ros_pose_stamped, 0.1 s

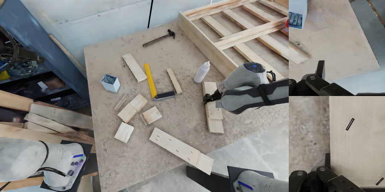R 419 -337 4, 0 0 -100, -1 100 0, 77. L 350 539 384, 48 0 -88, -1 100 0, 88. Camera 70 9 684, 47 13 -88, 14 -99 -7
right_pose: {position: {x: 0.4195, y: -0.3369, z: 0.0045}, orientation: {x: -0.003, y: 1.000, z: 0.001, w: 0.002}}
right_gripper: {position: 0.0768}
left_pose: {position: {x: 0.3505, y: 0.5392, z: 0.3843}, orientation: {x: -0.005, y: 0.969, z: -0.001, w: 0.248}}
left_gripper: {position: 0.0884}

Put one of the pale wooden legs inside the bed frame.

right_pose: {position: {x: 0.4198, y: -0.3367, z: 0.0065}, orientation: {x: -0.003, y: 1.000, z: 0.001, w: 0.002}}
right_gripper: {position: 0.0371}
